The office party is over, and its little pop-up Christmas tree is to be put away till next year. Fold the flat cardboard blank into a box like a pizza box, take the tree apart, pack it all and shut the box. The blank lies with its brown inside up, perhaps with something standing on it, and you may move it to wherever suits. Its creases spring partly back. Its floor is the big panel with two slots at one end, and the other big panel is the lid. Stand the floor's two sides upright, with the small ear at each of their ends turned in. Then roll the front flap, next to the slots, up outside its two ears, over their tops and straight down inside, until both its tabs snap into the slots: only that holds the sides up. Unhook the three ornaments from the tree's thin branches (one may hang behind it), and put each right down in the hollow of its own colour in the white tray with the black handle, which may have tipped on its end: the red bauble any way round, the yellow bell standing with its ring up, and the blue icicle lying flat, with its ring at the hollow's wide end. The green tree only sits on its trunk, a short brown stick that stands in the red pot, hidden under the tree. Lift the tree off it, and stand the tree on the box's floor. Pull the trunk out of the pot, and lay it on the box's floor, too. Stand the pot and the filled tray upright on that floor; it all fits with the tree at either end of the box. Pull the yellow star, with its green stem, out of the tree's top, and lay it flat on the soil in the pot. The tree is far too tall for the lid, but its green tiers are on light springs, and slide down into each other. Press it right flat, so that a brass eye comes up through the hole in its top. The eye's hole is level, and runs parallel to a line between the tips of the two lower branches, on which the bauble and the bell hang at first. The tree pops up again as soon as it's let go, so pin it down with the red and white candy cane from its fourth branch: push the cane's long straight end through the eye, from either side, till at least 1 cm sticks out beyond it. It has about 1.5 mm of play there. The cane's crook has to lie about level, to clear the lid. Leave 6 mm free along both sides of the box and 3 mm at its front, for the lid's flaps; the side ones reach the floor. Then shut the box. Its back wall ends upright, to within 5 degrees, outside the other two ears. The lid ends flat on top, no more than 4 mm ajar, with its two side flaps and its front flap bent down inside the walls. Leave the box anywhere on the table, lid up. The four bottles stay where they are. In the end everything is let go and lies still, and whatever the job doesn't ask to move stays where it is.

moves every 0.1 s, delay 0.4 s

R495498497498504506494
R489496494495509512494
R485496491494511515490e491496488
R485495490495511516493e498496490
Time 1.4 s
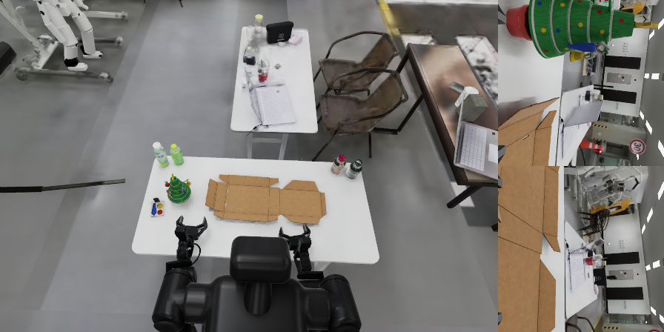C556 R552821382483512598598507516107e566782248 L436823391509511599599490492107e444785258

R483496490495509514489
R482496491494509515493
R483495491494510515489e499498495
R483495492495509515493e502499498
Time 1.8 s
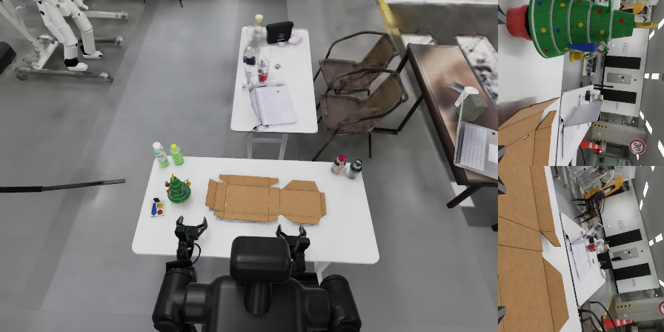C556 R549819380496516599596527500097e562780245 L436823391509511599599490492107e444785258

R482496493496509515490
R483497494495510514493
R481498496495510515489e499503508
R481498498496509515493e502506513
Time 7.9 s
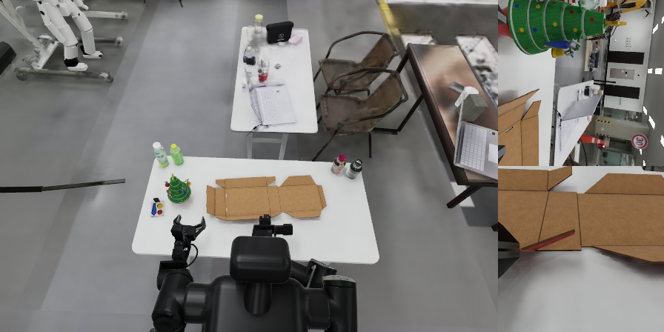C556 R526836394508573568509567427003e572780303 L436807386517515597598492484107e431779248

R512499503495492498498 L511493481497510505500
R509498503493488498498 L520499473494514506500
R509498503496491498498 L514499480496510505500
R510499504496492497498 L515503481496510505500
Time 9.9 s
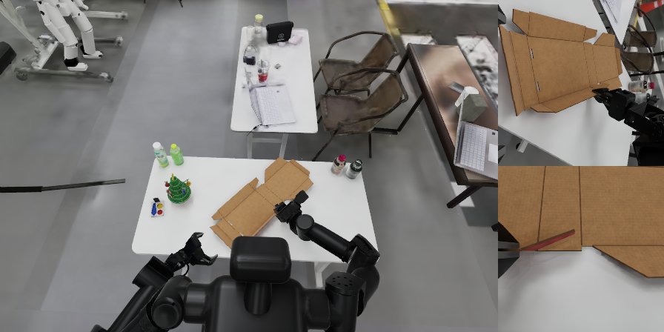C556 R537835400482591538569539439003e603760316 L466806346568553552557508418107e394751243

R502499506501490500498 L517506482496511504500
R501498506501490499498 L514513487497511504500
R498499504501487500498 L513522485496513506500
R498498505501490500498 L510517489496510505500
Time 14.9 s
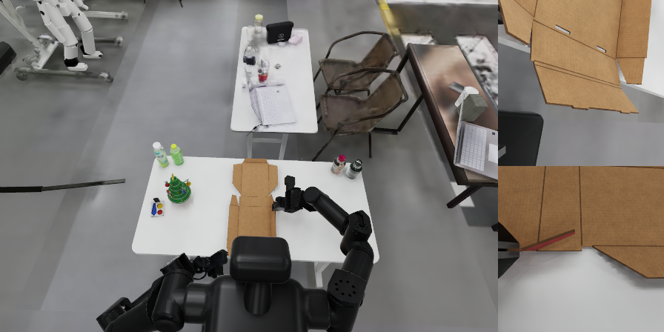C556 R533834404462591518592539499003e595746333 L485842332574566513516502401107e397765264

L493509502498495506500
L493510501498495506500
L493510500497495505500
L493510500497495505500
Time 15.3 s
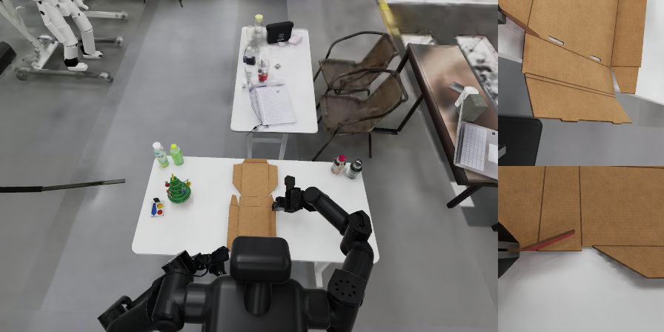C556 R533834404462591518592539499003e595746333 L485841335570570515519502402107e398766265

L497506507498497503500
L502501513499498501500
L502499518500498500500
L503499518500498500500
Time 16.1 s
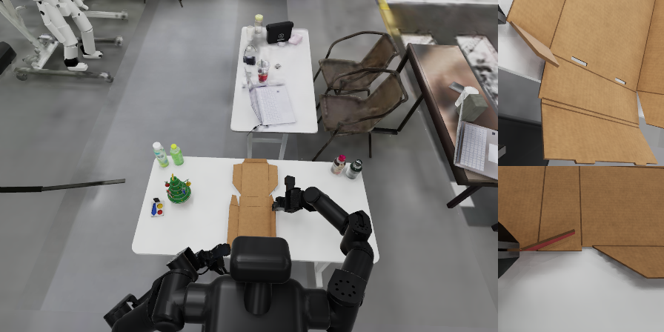C556 R533834404462591518592539499003e595746333 L482846342561577519529500404107e402770267

L511496503500493492500
L505494501497493489500
L500494502497492489500
L500495502497492489500
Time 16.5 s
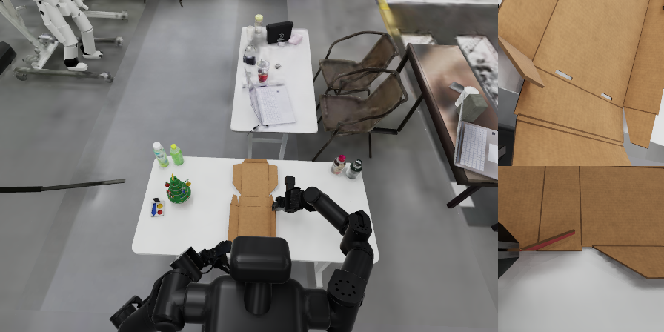C556 R533834404462591518592539499003e595746333 L487846346564572527538501407107e406773265

L501495501497492489500
L501494501497492490500
L501494503494495491500
L500495505492497492500
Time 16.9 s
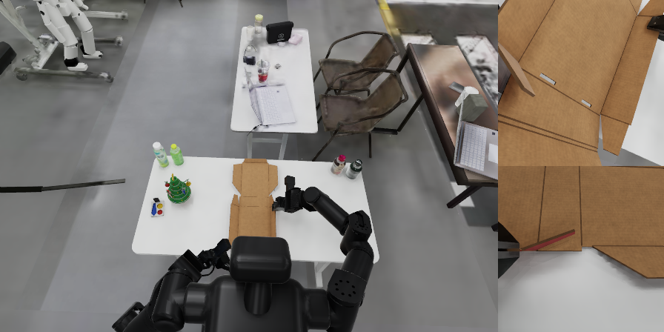C556 R533834404462591518592539499003e595746333 L489843346572562531546490412107e409774261

L499494509492497493500
L500493510492497493500
R497500500500500493498 L501492515491496492500
R495499500500500485498 L501491519491495490500
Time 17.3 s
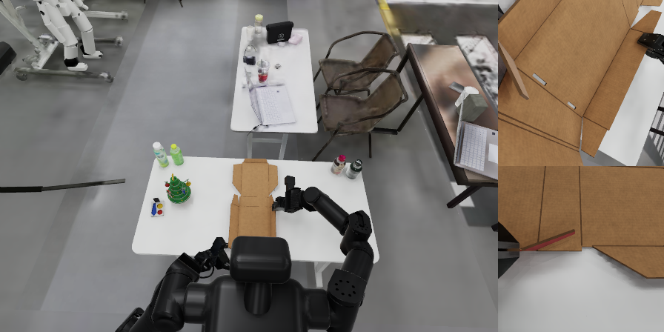C556 R533834404462591518592539499003e595746333 L490840347578554532551476417107e412775259

R491498500500499482498 L501493514495503494495
R492498499500499482498 L502496507499512498495
R492498499500499483498 L502497504501516501494
R492498499500499483498 L502497503502516502500
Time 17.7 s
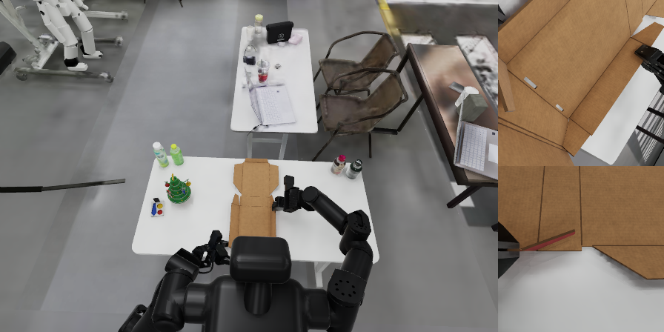C556 R533834404473594518596528498003e592746334 L491838351582549528551459424107e413777264

R493499500500500490498 L502495504504516502494
R495500500 L503495504504516502495
L503495508502507501500
L503496512500499500500
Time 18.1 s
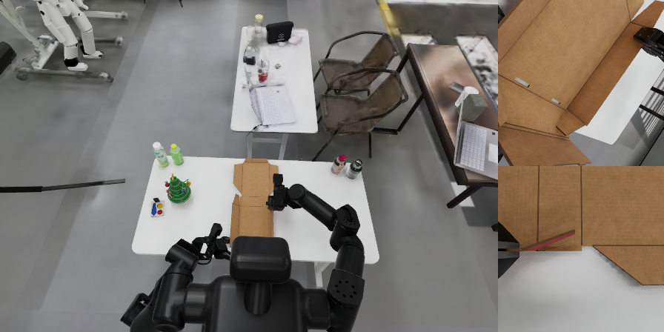C556 R531833404499598517600502498003e585746338 L492837352587549511535457416101e412778273

L503497513499497499500
L503496514500496498500
L502496515500496499500
L502497514500496499500
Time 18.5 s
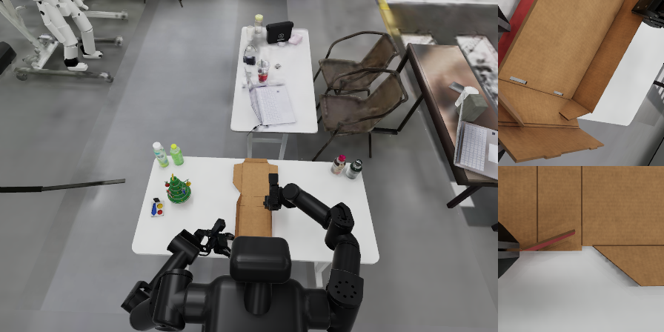C556 R530833404501598517600499498003e581746339 L493836354586550502525460412097e411777281

L502496515500496499500
L502497514500496500500
L500496515499495499494
L499495513498495498494
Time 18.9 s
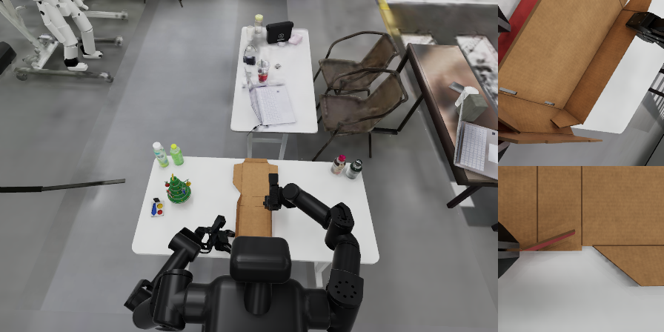C556 R530833404501598517600499498003e581746339 L493835359587549506529459414097e413778282

L499496511498496498495
L500498510501499500500
L500499511503500502500
L499500512504501502500
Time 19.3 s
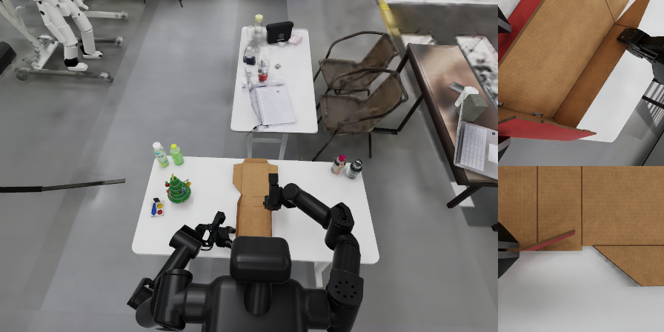C556 R530833404501598517600500498003e581746339 L494834364587548510534457416094e415779284

R499501497 L499500512504500502500
R498501496 L498501512504500503507
R498502495 L498500510503499503500
R497502494 L497500509502498502500
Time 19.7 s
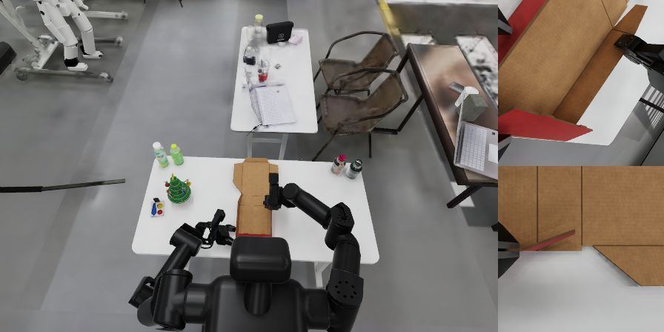C556 R530833405501598518600499497003e581745339 L494833366587548510533458416095e416779286

R497502494 L496500508
R497503494 L496500508
R497503494 L496500508
R496503494 L496500508
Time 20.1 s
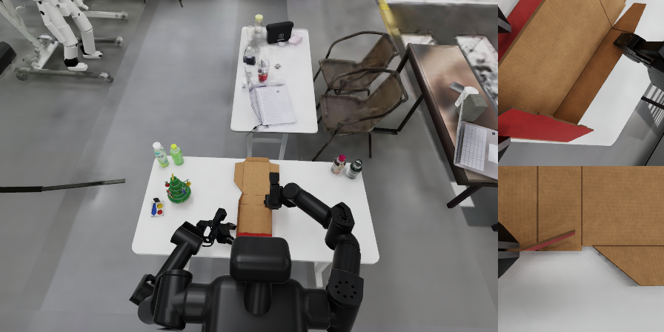C556 R531833406502598519600499496003e581745339 L495833367586549510533460414096e416779287

R496503494 L496500508
R497503494 L496500508
R497502494 L497500505501498501507
R496502494 L497500502500499500500
R497503494 L498499499
R497503494 L498499496499499499500
R497502495 L499498497497499498514
R498502496 L500497499495499497500
L500497504497499498496
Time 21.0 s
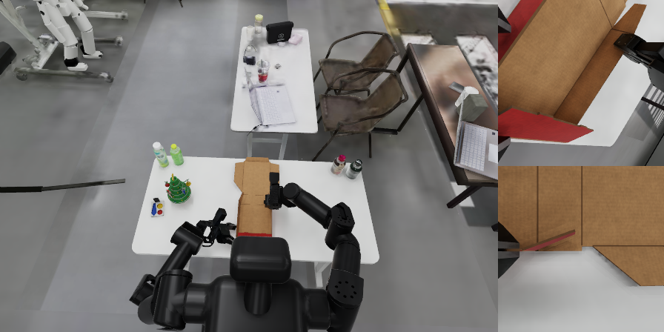C556 R531833406501598518600499497003e581745339 L494833367586549510533459415096e416779287

R504501501 L500499508500499499491
R503500501 L500499509500499500491
R502500501 L500500507
L500500505
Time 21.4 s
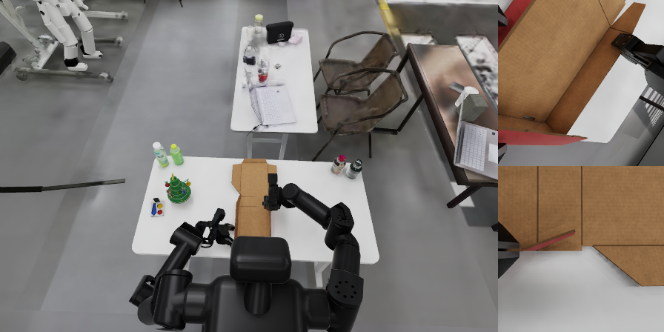C556 R529833404500599517600500498003e581746339 L494833366588547508533454417104e416779287

hold
hold
hold
hold
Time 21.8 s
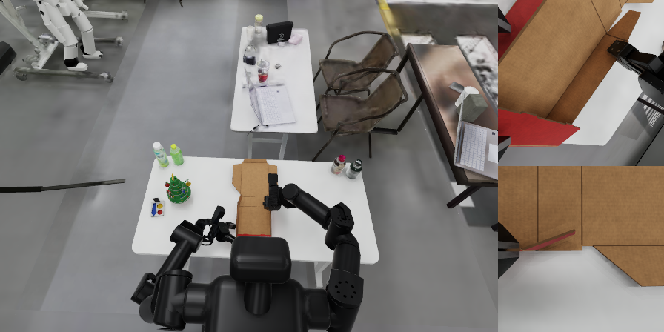C556 R529833404500599517600500498003e581746339 L494832369588547509533454417096e417780288

L500500499505500505500
L499498498510500509500
L499498496511500511494
L499499495510500511495
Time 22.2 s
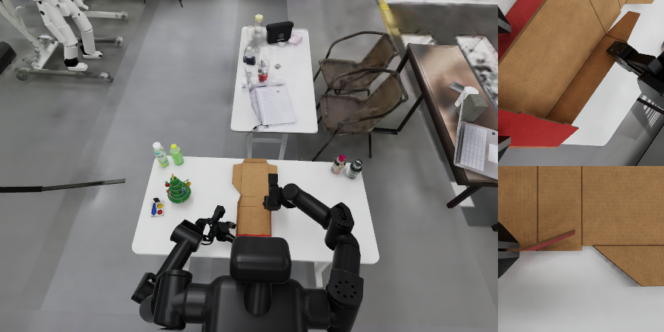C556 R529833404501599517600500498003e581746339 L494832369588547509533454417096e417779288

L499499494509501511494
L500498494510501511500
L500498494509501512500
L500498493507501511500
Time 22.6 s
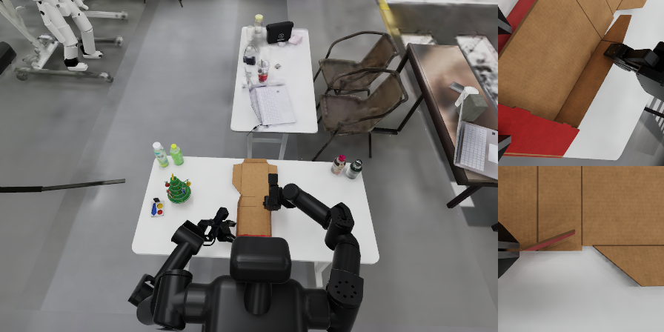C556 R529833404501599517600500498003e581746339 L494831370580557519540474412092e414779285

L501498494507501511495
L501498495507500511500
L501498495507500511495
L501497495507501510500
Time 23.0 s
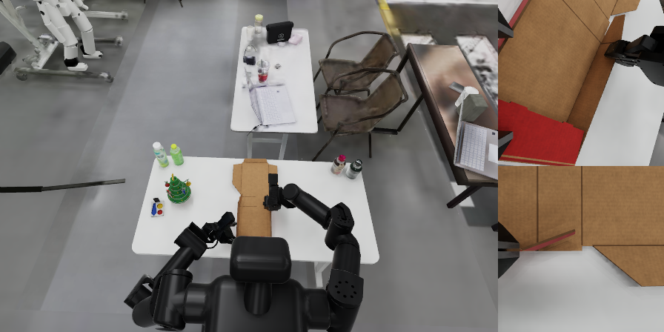C556 R529833404501599517600500498003e581746339 L493830369570566527542493409089e412778283

L502498493504505508488
L503499491501508507489
L503499491500509507481
L503499491500510507487
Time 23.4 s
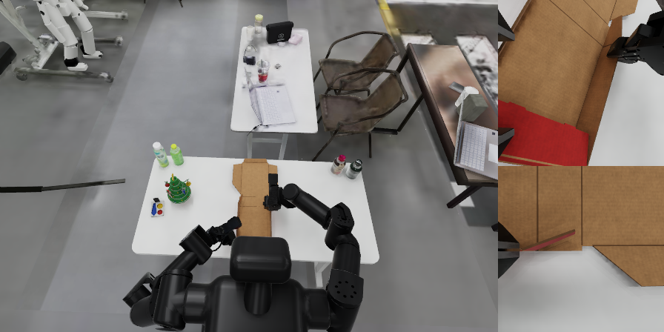C556 R529833404501599517600500498003e581746339 L493829368559573535542510410084e411777284

L502500491499510507482
L502500491499509507488
L502499491500509507482
L502499491500509506487
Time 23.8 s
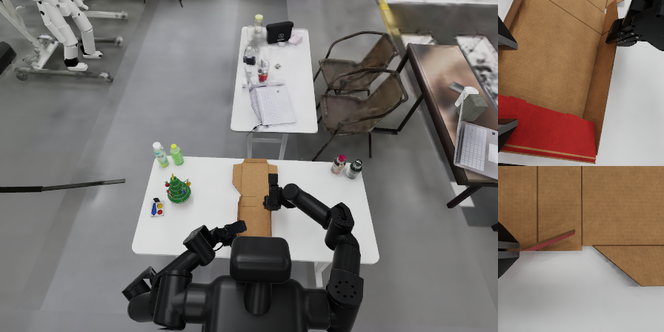C556 R530833404501599517600500498003e581746339 L495828365556578529529515405064e409775289

L502501491493509505480
L501502492485508505486
L500502494483507506480
L501501495483506506486
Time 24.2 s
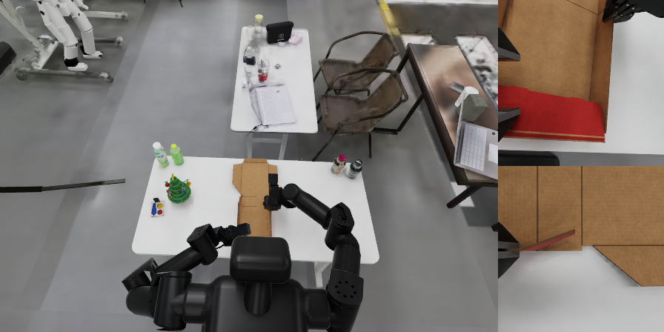C556 R530833404501599517600500498003e581746339 L496827362552582523515517403043e408772296

L502501495484506505482
L502501495484507505489
L501500495485505504504
L500499496487502504507
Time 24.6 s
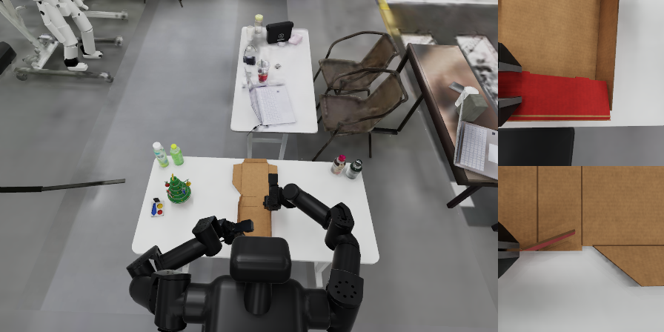C556 R530833404501599517600500498003e581746339 L496828358546589497504495400019e410770307

L500498496487501504514
L501498496487501503510
L501500494496501503520
L501502492504500503515
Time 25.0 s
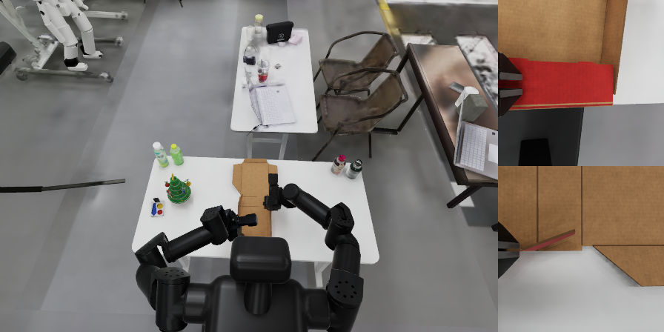C556 R530833404501599517600500498003e581746339 L496828355539588475498473404014e416767317

L501502488507501502522
L500503487507501502515
L500503486506501503523
L500503487506501503516
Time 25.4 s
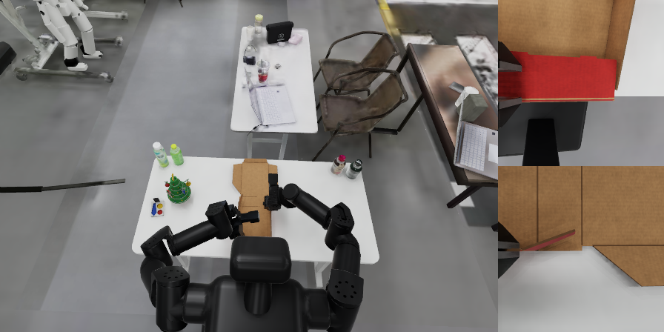C556 R530833404501598517600500498003e581746339 L497827354535588469499467406035e418766321

L500505491511501501508
L499506496516500500500
L499507494517500501500
L499507494517501501500
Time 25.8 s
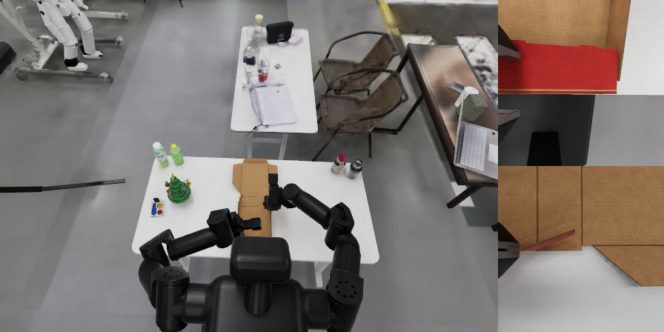C556 R530833404501599517600500498003e581746339 L497828350532592478499478403061e416767317

L500507493517501500500
L499507493516500500500
L499505496509501500485
L499503501504501500485
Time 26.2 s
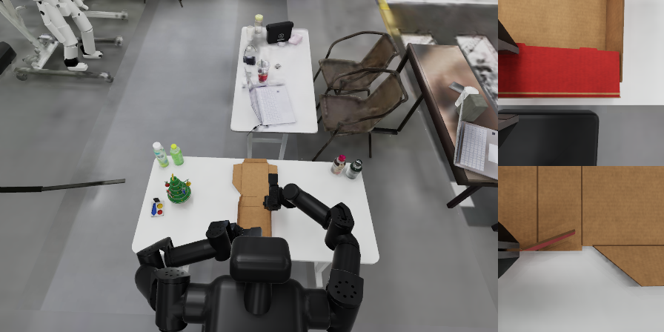C556 R530833404501598517600500498003e581746339 L497830351532595504499505400062e413769311

L497501508504500500479e500503494
L497501509503500500487e501503494
L498504504495499501493
L499505503489499501500
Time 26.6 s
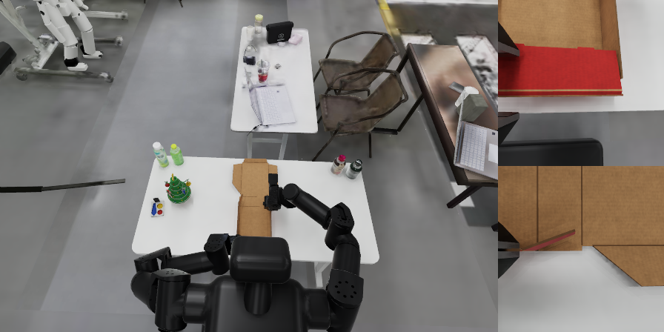C556 R530833404501598517600500498003e581746339 L497831352532592520498522402050e411771306

L499506503487500500500
L499506503487500500500
L499508501490499501493
L499508500494499501493
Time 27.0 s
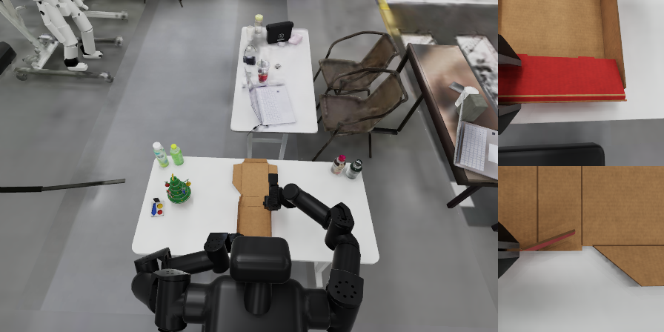C556 R530833404501598517600500498003e581746339 L497832354532594516499517401038e412771307

L500508498495500500495
L500507498496500500500
L500505496498500500488
L500504493499500500488
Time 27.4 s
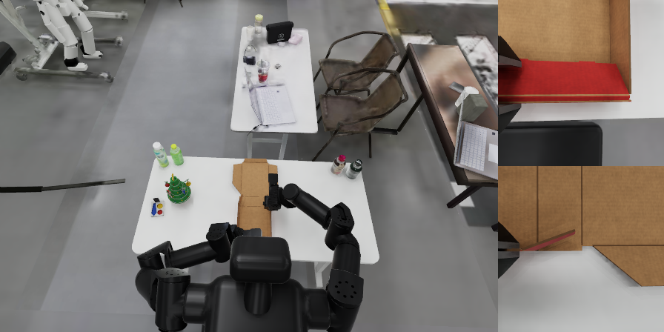C556 R530833404501598517600500498003e581746339 L497835355531595503499504400033e415771311

L500503493499500500485
L499502494499500500491
L499501495500500500481
L499501497500500500484
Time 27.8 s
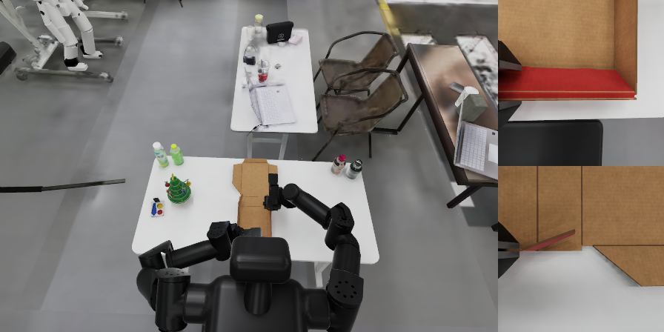C556 R530833404501598517600500498003e581746339 L497837354531595500499501400023e416771311

L499501498500500500490
L498501499500500500492
L498501499500500500492
L498501500499500500492
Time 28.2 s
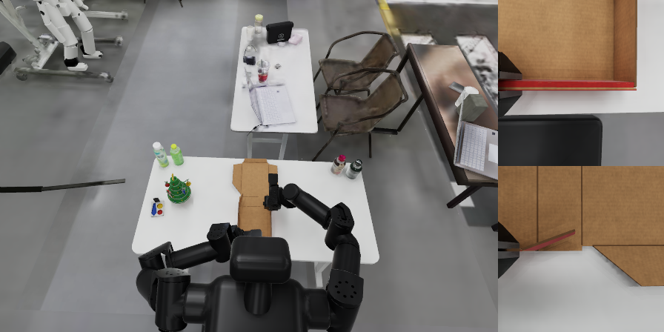C556 R530833404501598517600500498003e581746339 L497837352531595500498500400009e415771310

hold
hold
hold
hold
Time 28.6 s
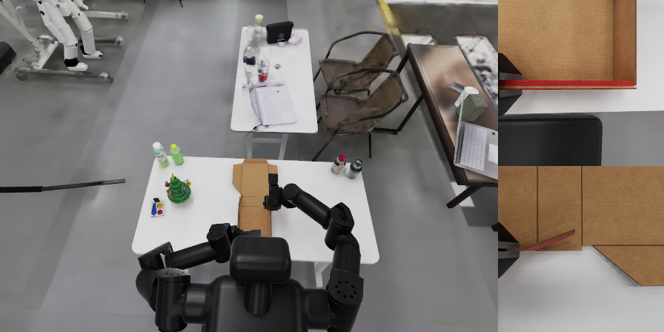C556 R530833404501598517600500498003e581746339 L497837352531595500498500400009e415771310

Le495491511
Le491482521
Le491476526
L498500500e492475527
L498500500e494474527
L498500501e496472526
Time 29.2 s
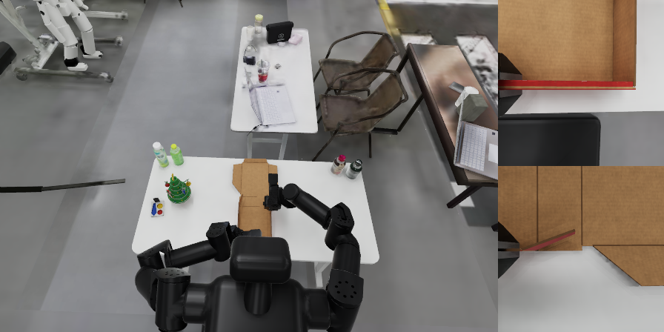C556 R530833404501598517600500498003e581746339 L497837352532595499499500400009e414768314

L497500501e497474523
L496500502
L496500502
L496500502
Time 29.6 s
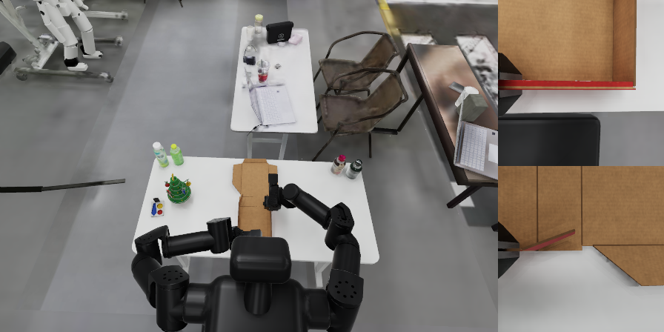C556 R530833404501599517600500498003e581746339 L498837352532595499499499400009e411759323

L497500502
L498500501
L498500501
hold
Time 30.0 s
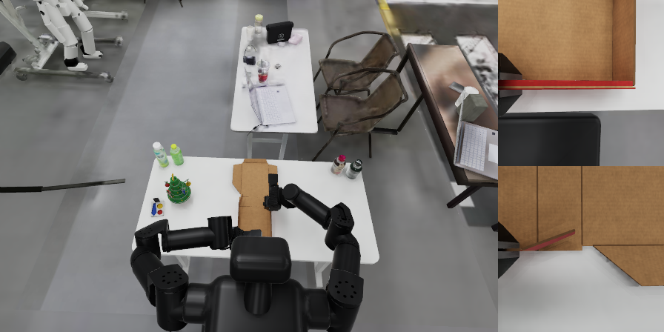C556 R530834404501599517600500498003e581746339 L497837352532595499498500400009e411755326

hold
hold
hold
L501497490501499500540
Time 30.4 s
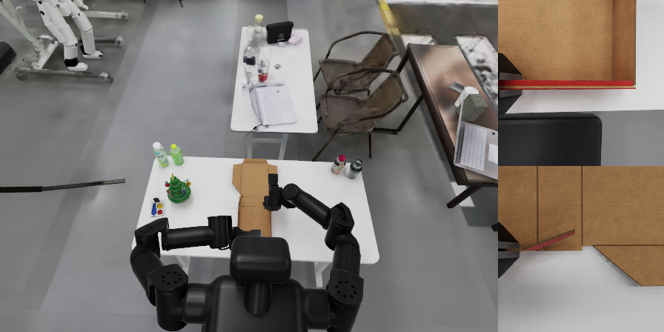C556 R529833404500599517600500498003e581746339 L497837352531595499498500400009e411754327

L502494478501499500540
L506491467499501499540
L508488464499501499540
R502500502 L509489461498501499540
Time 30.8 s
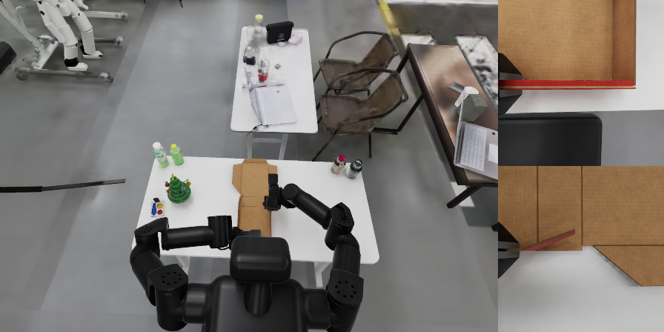C556 R529833404500599517600500498003e581746339 L496837351530595501499501400016e411755327

R505501504 L515482472499495499536
R507501505 L520475483501490500520
R508501505 L524475502503486499496e528512510
R507500504 L521479521504485500489
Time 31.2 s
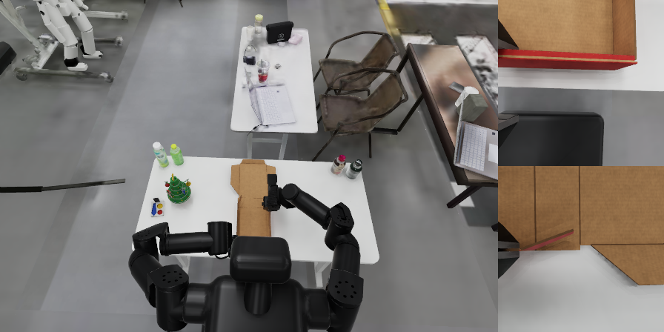C556 R528833403499599516600501500003e581746339 L496833341529596503500503400079e411758324

R506500504 L513486523503488500491
L513484533505487501485e519497515
R499501498 L513483535506484502488e521497515
R499501498 L511487527505489500491
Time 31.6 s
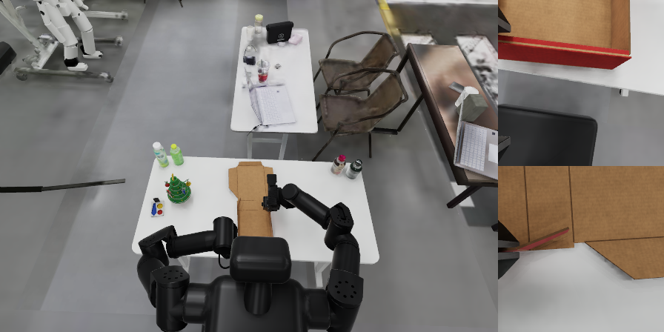C556 R529833404501598518600500498003e581746339 L502826338526596510517505402090e418763324

R499501498 L510488525504489501486
L512484530506485502488e511483521
L511488524505489501492e505479521
L505486525505490502486
